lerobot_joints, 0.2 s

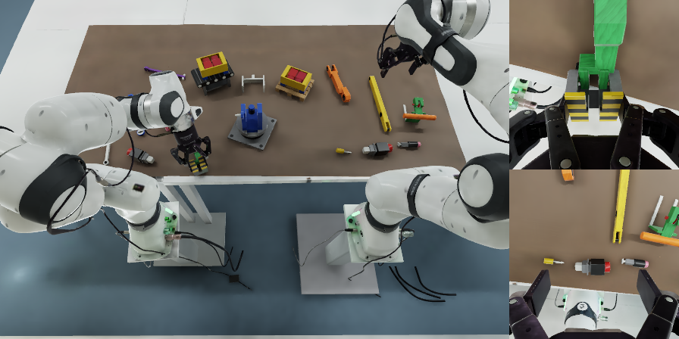R joints 6 -36 -7 -137 -4 102 -5, 369 -422 271, 0 1 -100, 12 -99 -1, 88. L joints -17 -31 -18 -167 -34 114 -31, 158 229 42, -44 -20 -87, 40 -91 0, 53. Camera -294 6 982, 42 2 -91, 1 -100 -2
{"right_j1.pos": 5.7, "right_j2.pos": -36.0, "right_j3.pos": -6.5, "right_j4.pos": -137.2, "right_j5.pos": -3.9, "right_j6.pos": 102.5, "right_j7.pos": -4.8, "right_grip.pos": 99, "left_j1.pos": -17.2, "left_j2.pos": -31.4, "left_j3.pos": -18.1, "left_j4.pos": -167.3, "left_j5.pos": -33.9, "left_j6.pos": 113.5, "left_j7.pos": -30.8, "left_grip.pos": 60}

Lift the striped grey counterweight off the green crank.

{"right_j1.pos": 5.7, "right_j2.pos": -36.0, "right_j3.pos": -6.5, "right_j4.pos": -137.2, "right_j5.pos": -3.9, "right_j6.pos": 102.5, "right_j7.pos": -4.8, "right_grip.pos": 100, "left_j1.pos": -16.9, "left_j2.pos": -30.6, "left_j3.pos": -17.1, "left_j4.pos": -166.3, "left_j5.pos": -33.6, "left_j6.pos": 112.9, "left_j7.pos": -30.4, "left_grip.pos": 14}
